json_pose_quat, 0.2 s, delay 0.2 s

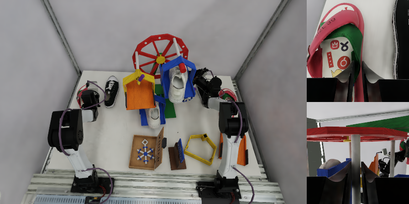R 553 -129 244, 61 77 20, -4 29 -96, 14. L 473 406 57, 84 29 -45, 22 -95 -20, 10. Camera -127 33 931, 57 0 -82, 3 -100 3
{"right": {"position": [0.553, -0.129, 0.244], "rotation": [0.755, -0.571, 0.268, -0.177], "gripper": 0.014}, "left": {"position": [0.473, 0.406, 0.057], "rotation": [0.145, -0.850, -0.046, -0.505], "gripper": 0.010}}

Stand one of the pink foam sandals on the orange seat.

{"right": {"position": [0.552, -0.124, 0.236], "rotation": [0.757, -0.569, 0.273, -0.168], "gripper": 0.000}, "left": {"position": [0.435, 0.386, 0.147], "rotation": [0.143, -0.844, -0.025, -0.516], "gripper": 0.000}}
